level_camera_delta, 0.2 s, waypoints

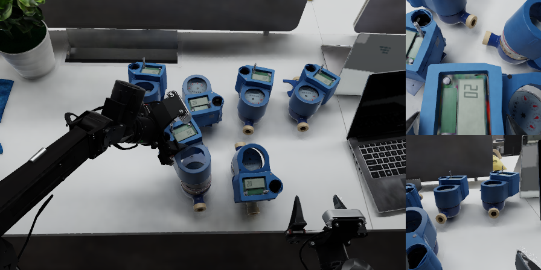R 277 706 244, -7 8 99, 99 10 6, 88. L -32 696 398, 64 69 34, 45 2 -89, 69. Camera 871, 4 87 50, 100 -4 0

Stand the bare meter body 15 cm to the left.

R471492508490504498500 L468500499498506501480
